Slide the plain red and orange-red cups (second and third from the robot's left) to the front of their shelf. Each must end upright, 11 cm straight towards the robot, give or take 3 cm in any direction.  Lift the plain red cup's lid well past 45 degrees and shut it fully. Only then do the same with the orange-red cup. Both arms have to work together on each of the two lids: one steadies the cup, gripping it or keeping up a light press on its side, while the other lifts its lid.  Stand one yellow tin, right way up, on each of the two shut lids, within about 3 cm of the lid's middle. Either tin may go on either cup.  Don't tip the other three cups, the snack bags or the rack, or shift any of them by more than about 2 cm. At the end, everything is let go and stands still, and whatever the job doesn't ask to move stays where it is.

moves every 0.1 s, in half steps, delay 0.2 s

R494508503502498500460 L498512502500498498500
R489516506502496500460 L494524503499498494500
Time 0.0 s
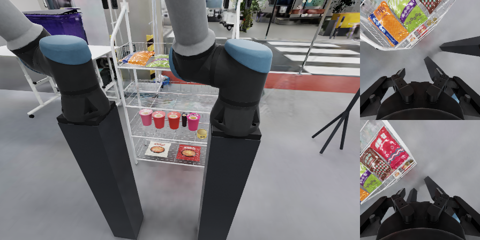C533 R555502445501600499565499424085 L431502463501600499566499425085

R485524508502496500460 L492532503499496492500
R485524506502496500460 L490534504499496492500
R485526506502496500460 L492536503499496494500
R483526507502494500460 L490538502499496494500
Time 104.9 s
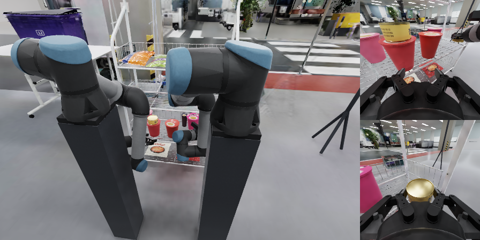C533 R554694497576536553557499418071 L453699492562541566573500431085

R468476513502482500490
R468476513502482500490
R466476513502482500490
R476480514500488500490
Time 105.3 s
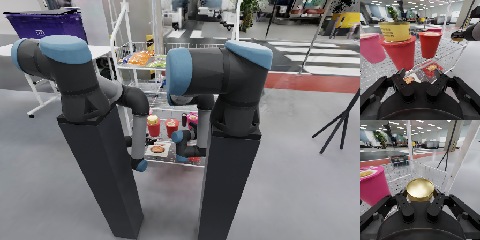C533 R549691498571536560564500424071 L453699492562541566573500431085

R476480514502488500490
R474478514502486500490
R466474513502482500490
R468474513500482500490
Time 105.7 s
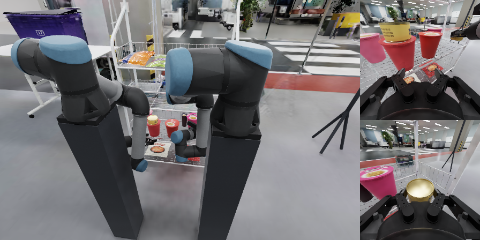C533 R545689499566536566571499429071 L453699492562541566573500431085

R468476513502482502490
R476480514502486502490
R476480512502488500490
R474478512502488500490
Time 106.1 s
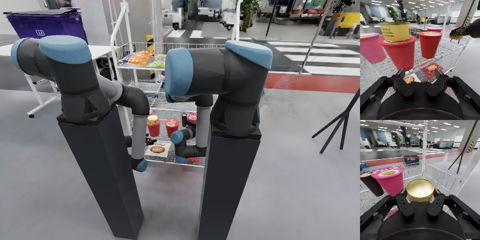C533 R540686500558536573578500437071 L453699492562541566573500431085

R468476513502484500490
R468476515502482500490
R468474515502482500490
R476478512502486500490
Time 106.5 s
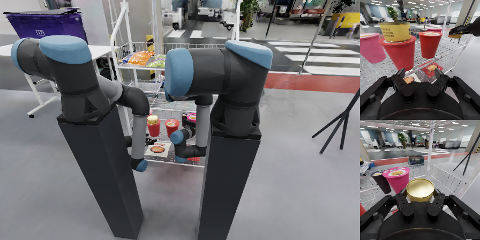C533 R535684501552536577583500444071 L453699492562541566573500431085

R476478512502488500490
R474478512502486500490
R470474513502484500490
R468476513502482500490
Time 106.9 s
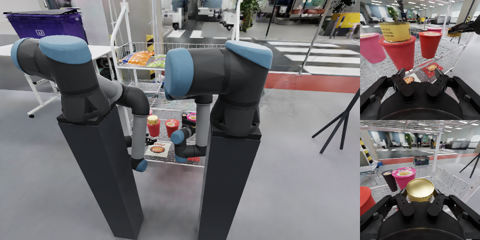C533 R531682502545536582588500452071 L453699492562541566573500431085

R470476513502484500490
R476480512502486500490
R478478512502488500490
R476476512502486500490
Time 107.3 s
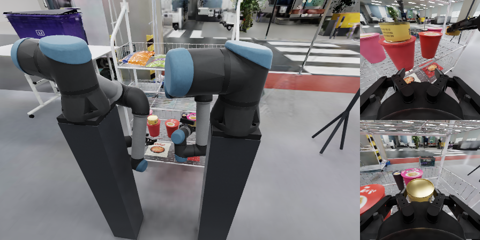C533 R525679503536536586592500461071 L453699492562541566573500431085

R470474513502484502490
R470474513502482502490
R470474513502484500490
R478478512502488500490
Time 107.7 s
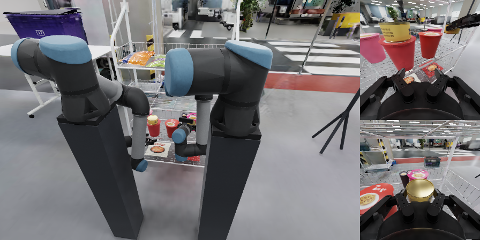C533 R520677503528536589595500470071 L453699492562541566573500431085

R476480514502490500490
R474482514502492500490
R468480515502490500490
R468480513502490500490
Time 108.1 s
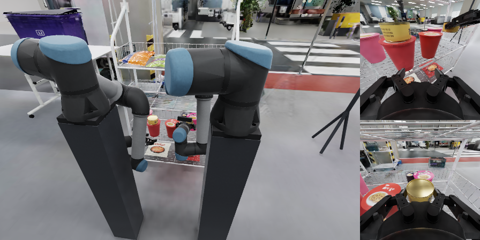C533 R516675504521536591597500477071 L453699492562541566573500431085

R466482513502490500490
R466480513502490500490
R475484510502494500490
R476486512
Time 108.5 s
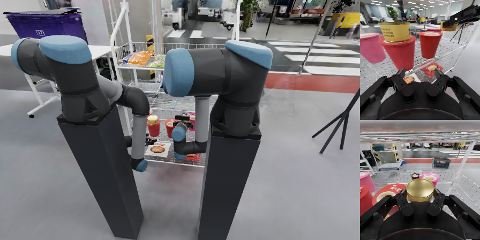C533 R510673506516536592599500483071 L453699492562541566573500431085

R472490512
R464490516
R464490516
R464488516
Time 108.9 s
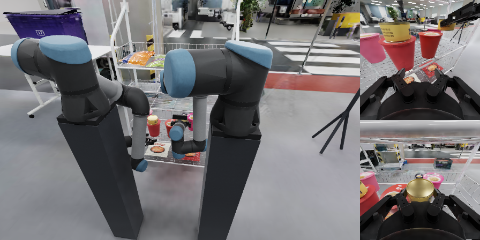C533 R506672506514536592599500485071 L453699492562541566573500431085

R464488516
R472488514
R474490514
R476490514
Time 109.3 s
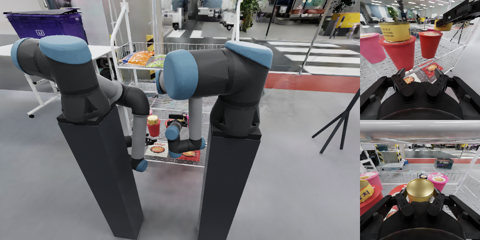C533 R500672508514536592599499485071 L453699492562541566573500431085

R472490514
R474490514
R476490512
R478490512
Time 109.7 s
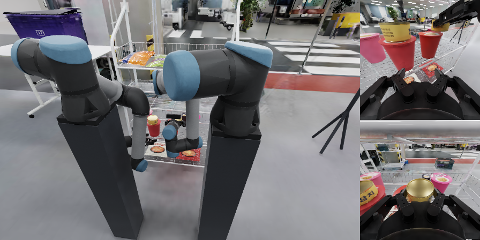C533 R496672509514536592599499485071 L453699492562541566573500431085

R479490511
R482490513
R484490513
R485490510
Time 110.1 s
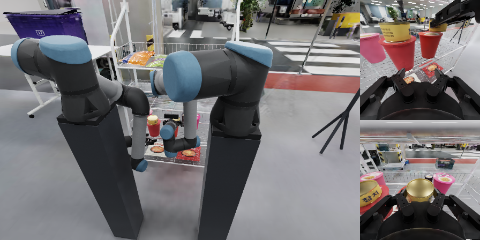C533 R493673509514536592599499485071 L453699492562541566573500431085

R487492510
R487494510
R489496510
R491498505
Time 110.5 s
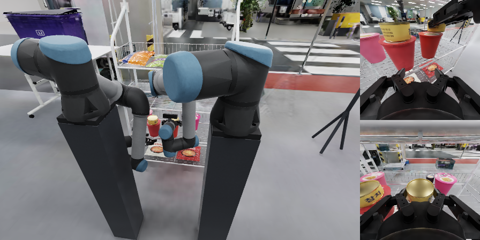C533 R491673510514536592599499485071 L453699492562541566573500431085

R492500503
R492502501
R492502501
R494504501
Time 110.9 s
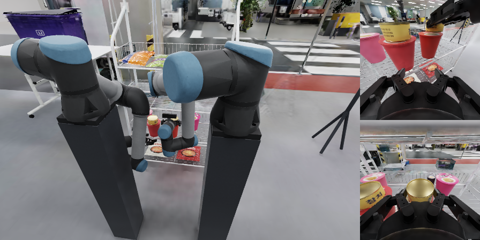C533 R490673511514536592599500485071 L453699492562541566573500431085

R494502501
R496504501
R494502501
R494504501
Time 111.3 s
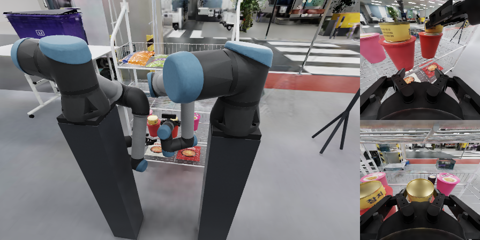C533 R489673511514536592599500485071 L453699492562541566573500431085

R494502501
R494504499
R494502499
R494504499
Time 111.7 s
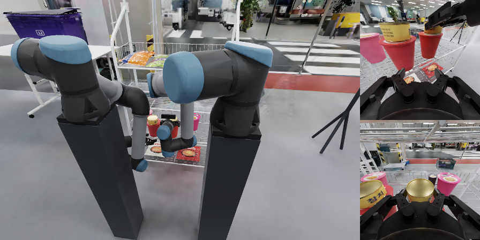C533 R488674511514536592599500485071 L453699492562541566573500431085

hold
hold
hold
hold
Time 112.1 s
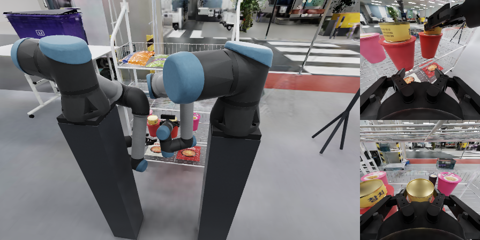C533 R488675511514535592599500485071 L453699492562541566573500431085

R500500500500498500514
R500500500500498500514
R500500500500500500514
R500500500500500500510
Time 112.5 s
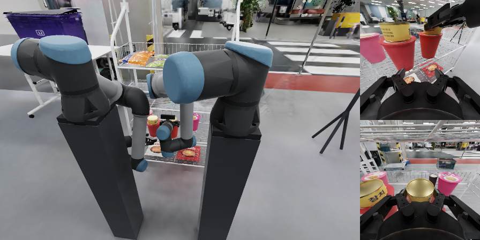C533 R487675511514535593599500486073 L453699492562541566573500431085

hold
hold
hold
hold
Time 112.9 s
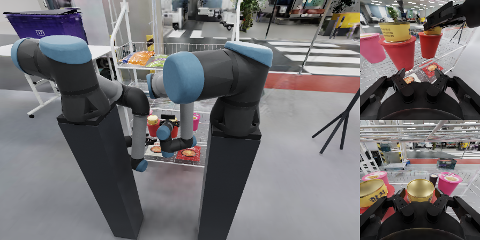C533 R487675511513535593599500486084 L453699492562541566573500431085

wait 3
R500498488
R498496476
R495494468
R491492471
R492490475
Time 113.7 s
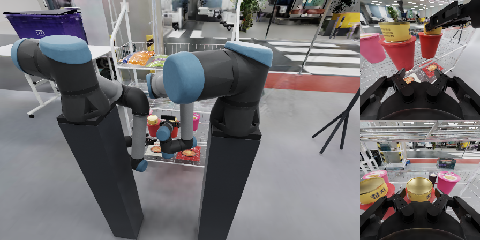C533 R487675508513536592599500486084 L453699492562541566573500431085

R492486477
R491482481
R491480481
R491482483
